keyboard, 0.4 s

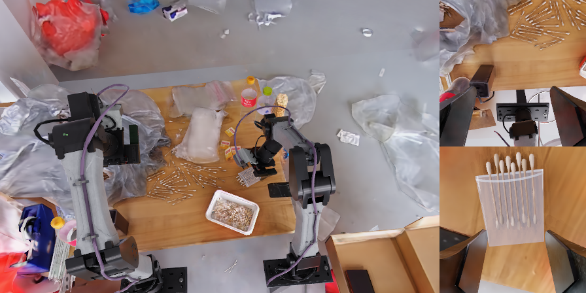R 125 916 490, -45 87 -19, -41 -1 91, 67. L -288 648 382, -2 89 46, 100 -1 7, 87. Camera 953, -2 84 55, 100 2 0

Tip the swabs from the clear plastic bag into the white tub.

R> r52 s57 k2 e14 j3 x11
